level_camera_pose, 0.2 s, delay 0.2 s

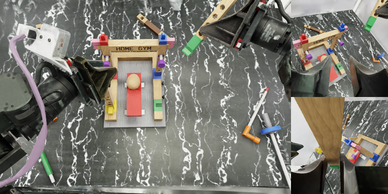R 144 460 327, -80 15 58, 50 71 51, 20. L -74 459 229, 57 18 80, 80 -35 -49, 30. Camera 803, 2 94 34, 100 -2 0
R536615332420515558550571551020 L482615307557518580580465451030

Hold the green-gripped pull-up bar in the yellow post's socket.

R536615332420515558550570551008 L468629301545542579587459473030
